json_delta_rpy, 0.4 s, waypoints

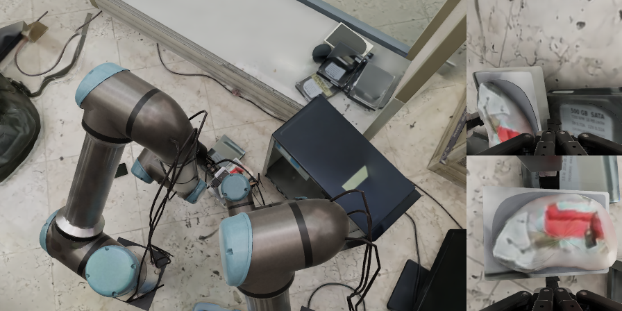R 351 67 64, 16 -5 -99, 88 -44 17, 0. L 406 178 59, 1 -55 -84, 52 72 -46, 0. Camera 69 1 1436, 28 10 -96, 34 -94 0

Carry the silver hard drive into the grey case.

{"right": {"position": {"x": -10.8, "y": -27.5, "z": 3.6}, "rotation": {"roll": 0.4, "pitch": -1.1, "yaw": -3.2}}, "left": {"position": {"x": -12.6, "y": -39.7, "z": -0.4}, "rotation": {"roll": -0.5, "pitch": 0.1, "yaw": -1.5}}}
